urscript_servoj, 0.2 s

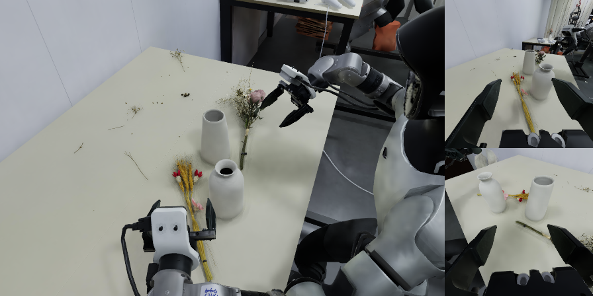R joints -16 -58 -20 -23 44 53 49, 286 -169 134, 56 68 -47, 75 -66 -6, 82. L joints -49 47 12 35 -27 15 -87, 353 173 169, 39 -92 -7, -92 -39 5, 82. Camera 172 432 606, 28 -66 -70, -92 -38 0
servoj([-0.2772, -1.0170, -0.3504, -0.3978, 0.7665, 0.9318, 0.8505]) # right
rq_move(0) # right
servoj([-0.8574, 0.8187, 0.2014, 0.6119, -0.4739, 0.2676, -1.5100]) # left
rq_move(0) # left

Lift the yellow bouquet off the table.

servoj([-0.3064, -1.0375, -0.3229, -0.3837, 0.7496, 0.9197, 0.8591]) # right
servoj([-0.8174, 0.8233, 0.2059, 0.5495, -0.4751, 0.2924, -1.4709]) # left
